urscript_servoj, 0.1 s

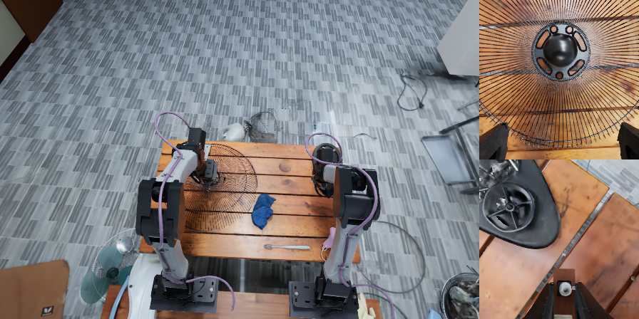R joints -3 123 67 -19 18 49, 406 -294 95, 22 -33 -92, -81 -59 2, 14. L joints -2 106 72 -42 0 1, 392 203 206, 26 -1 -97, -6 -100 0, 74. Camera -92 31 1112, 52 3 -85, 5 -100 -1
servoj([-0.0473, 2.1526, 1.1701, -0.3344, 0.3217, 0.8487]) # right
rq_move(215) # right
servoj([-0.0423, 1.8449, 1.2632, -0.7247, -0.0024, 0.0151]) # left
rq_move(45) # left

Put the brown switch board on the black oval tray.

servoj([-0.0669, 2.2300, 1.2976, -0.3614, 0.2769, 0.7378]) # right
rq_move(255) # right
rq_move(43) # left
